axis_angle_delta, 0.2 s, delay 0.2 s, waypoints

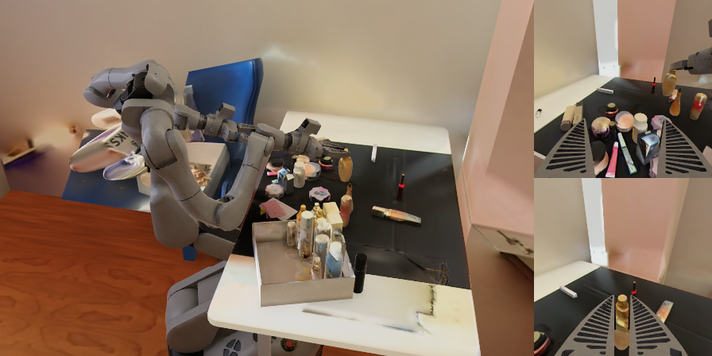R 641 52 233, 92 16 -35, 17 -99 1, 22. L 367 250 200, 94 -2 -35, -1 -100 1, 119. Camera 123 -1543 1248, 12 82 -56, 99 -14 0

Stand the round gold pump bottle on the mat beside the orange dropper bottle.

right position: 3.1 2.3 -4.9; rotation: 0.08 0.56 -0.83 6.5; gripper: 1.6
